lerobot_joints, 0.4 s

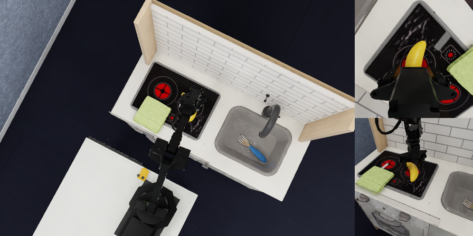R joints 9 37 0 -2 55 145, 377 62 43, -2 0 -100, -70 71 1, 54. Camera 147 0 1445, 11 6 -99, 50 -86 1
{"j1.pos": 9.5, "j2.pos": 36.9, "j3.pos": -0.4, "j4.pos": -1.9, "j5.pos": 55.0, "j6.pos": 145.2, "grip.pos": 97}

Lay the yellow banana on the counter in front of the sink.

{"j1.pos": 9.6, "j2.pos": 38.7, "j3.pos": 0.2, "j4.pos": -2.3, "j5.pos": 51.5, "j6.pos": 145.4, "grip.pos": 98}
